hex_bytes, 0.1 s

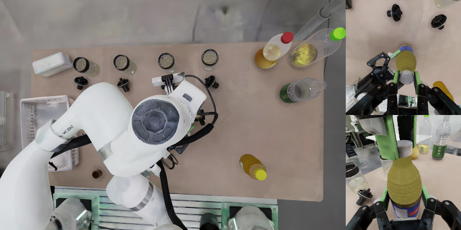R -62 749 -8, 66 22 72, 74 0 -67, 65. L -61 652 -4, 2 100 1, 98 -2 19, 30. Camera 852, -14 99 1, 99 14 0

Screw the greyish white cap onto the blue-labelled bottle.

800800800800800800B387FF8027F18077FA8B2FFF
